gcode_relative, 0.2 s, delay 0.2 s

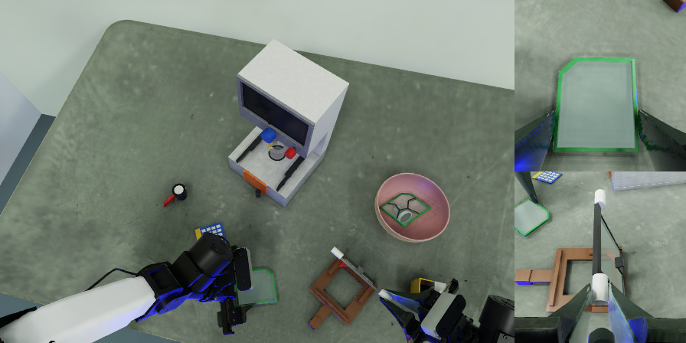R 282 -200 90, 37 73 -58, 86 -50 -7, 12. L 248 56 19, 18 -50 -84, -93 -37 2, 68. Camera 159 7 787, 40 10 -91, 24 -97 -1

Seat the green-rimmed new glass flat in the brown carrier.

T1 G91 G1 X0.0 Y0.0 Z0.0 A0.0 B0.0 C0.0 S6.2
T2 G91 G1 X-9.5 Y-43.6 Z5.8 A0.9 B0.4 C11.4 S26.3
